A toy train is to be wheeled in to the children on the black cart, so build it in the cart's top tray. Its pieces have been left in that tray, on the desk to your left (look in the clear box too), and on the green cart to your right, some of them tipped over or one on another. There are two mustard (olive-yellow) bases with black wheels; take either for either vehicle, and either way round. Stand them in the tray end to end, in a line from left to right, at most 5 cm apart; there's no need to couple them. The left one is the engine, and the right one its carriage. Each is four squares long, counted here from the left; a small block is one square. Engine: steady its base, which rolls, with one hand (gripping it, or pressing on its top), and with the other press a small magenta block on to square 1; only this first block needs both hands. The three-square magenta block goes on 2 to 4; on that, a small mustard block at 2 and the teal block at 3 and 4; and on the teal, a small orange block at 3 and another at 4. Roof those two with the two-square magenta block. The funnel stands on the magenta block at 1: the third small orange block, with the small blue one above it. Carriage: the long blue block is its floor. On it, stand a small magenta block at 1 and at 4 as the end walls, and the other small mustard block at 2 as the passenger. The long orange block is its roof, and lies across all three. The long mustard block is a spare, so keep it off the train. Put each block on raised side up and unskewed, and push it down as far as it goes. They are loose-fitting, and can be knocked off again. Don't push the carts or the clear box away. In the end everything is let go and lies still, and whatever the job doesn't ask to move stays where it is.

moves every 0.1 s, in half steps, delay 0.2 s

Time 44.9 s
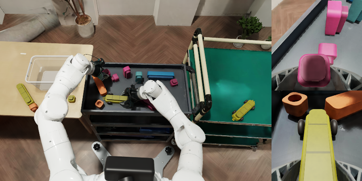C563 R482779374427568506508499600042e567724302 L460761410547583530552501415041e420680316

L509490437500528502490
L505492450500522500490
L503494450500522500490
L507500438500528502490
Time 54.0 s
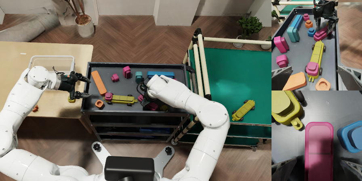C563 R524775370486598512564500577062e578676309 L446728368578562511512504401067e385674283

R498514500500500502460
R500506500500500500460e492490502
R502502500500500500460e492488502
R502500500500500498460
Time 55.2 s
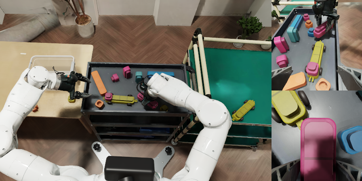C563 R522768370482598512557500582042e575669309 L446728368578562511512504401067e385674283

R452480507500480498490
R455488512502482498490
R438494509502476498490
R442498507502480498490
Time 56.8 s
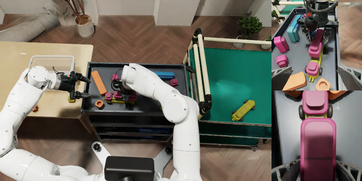C563 R489763374482598503511499599042e544667315 L446728368578562511512504401067e385674283

R490506501500494498490
R494504500
hold
hold
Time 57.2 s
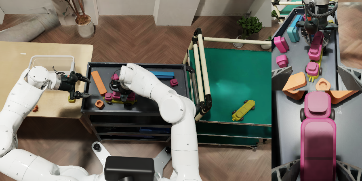C563 R487764374482598503508499600042e542669315 L446728368578562511512504401067e385674283

hold
R498506500
R496510500
R496518498
R498522500
R500524500
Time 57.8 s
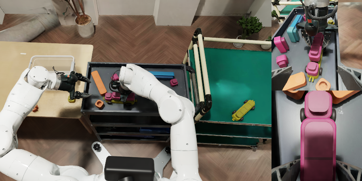C563 R486766374482598503508499600042e541670315 L446728368578562511512504401067e385674283

R500520502
R500516502
R500508502
R500508502
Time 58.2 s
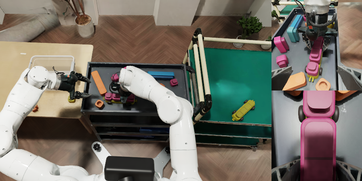C563 R486770374482598503508499600042e541673316 L446728368578562511512504401067e385674283

R500510502
R500512500
R500512502
R500508502
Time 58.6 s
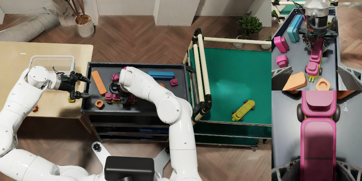C563 R486772374482598503508499600042e540674316 L446728368578562511512504401067e385674283

R500504500
R500504498
R500504500
R500504500
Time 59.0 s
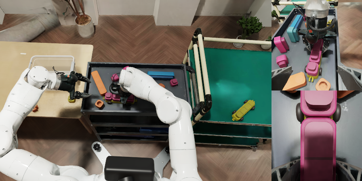C563 R486773374482598503508499600042e540675316 L446728368578562511512504401067e385674283

R500504498
R502504498
R502504498
R502504498
R502504498
R502504498
R502504498
R502504498
R502504498
R502504498500500498516
R502504498500500498516
R500504498500500498514
hold
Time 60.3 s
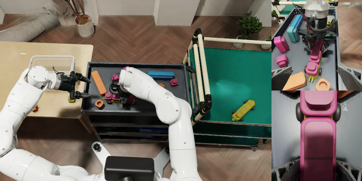C563 R486773374482598503508498600049e540675316 L446728368578562511512504401067e385674283

hold
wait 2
R500462500
R502426500
R516422501500484504510
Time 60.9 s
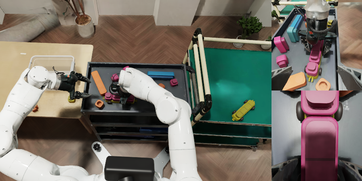C563 R486773374483599503508499600057e540674316 L446728368578562511512504401067e385674283

R532444494498470506511
R556464491498466504506
R566472490500466504500
R571482488500468504500e564488493
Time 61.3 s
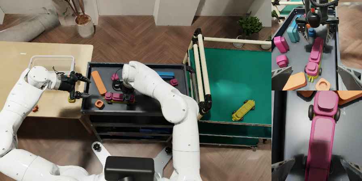C563 R491760373480598499493499600067e545666314 L446728368578562511512504401067e385674283

R569486484498470502500e564496493
R539492486496480504500
R539496486498480504500
R555496485498472504500
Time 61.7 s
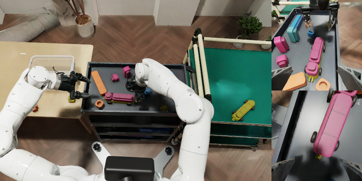C563 R505756371479598494471499596067e557662312 L446728368578562511512504401067e385674283

R549496489498480502500
R549500487498480502500
R561500481496472502500
R553500489498482502500
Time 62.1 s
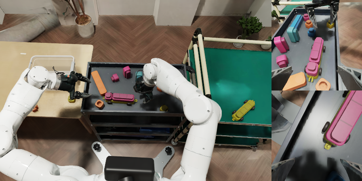C563 R514756368478597489455499589067e563662311 L446728368578562511512504401067e385674283

R547500489498480502500e536510490
R559502483498472504500e542514490
R545504488498482504500
R545506486496480502500
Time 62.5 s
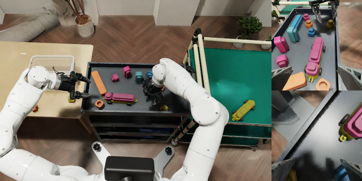C563 R526756365479596484439500579067e570663309 L446728368578562511512504401067e385674283

R557508481496472502500
R549508487498482502500
R538508490498482502500
R537510488498480502500
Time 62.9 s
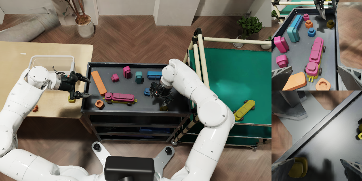C563 R537757362480596479427500568067e575665307 L446728368578562511512504401067e385674283

R538510490498484502500
R526506493498488502500
R520508495498488500500
R518510495498488500500
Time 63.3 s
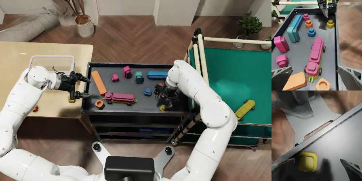C563 R544759360481595475418499558067e578666307 L446728368578562511512504401067e385674283

R514510495498490502500
R512508497498492502500
R512508497500492500500
R510508497500492500500
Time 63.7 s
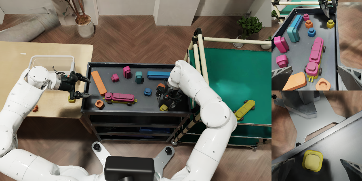C563 R547761359483594472414499551067e578668307 L446728368578562511512504401067e385674283

R508506496498492502500
R510506497498494500500
R506504500
hold
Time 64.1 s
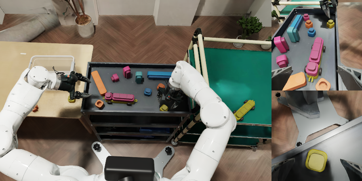C563 R549762358484594471411499546067e579669307 L446728368578562511512504401067e385674283

hold
hold
R500530500
R498560500
R498562496
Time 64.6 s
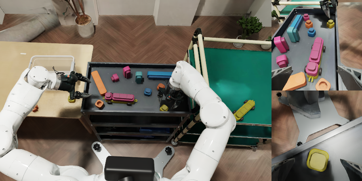C563 R549763359484594471411499545067e578670307 L446728368578562511512504401067e385674283

R500554498500500502500
R500556502e502546504
R498544500e504542502
R496526500
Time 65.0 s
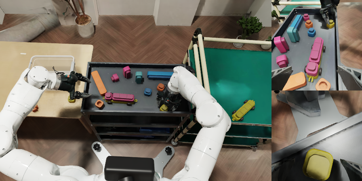C563 R549776359484594471411499545067e577677309 L446728368578562511512504401067e385674283

R498508502500500500460
R498502500500500500460
R498498500502500500460
R498498500502500502460
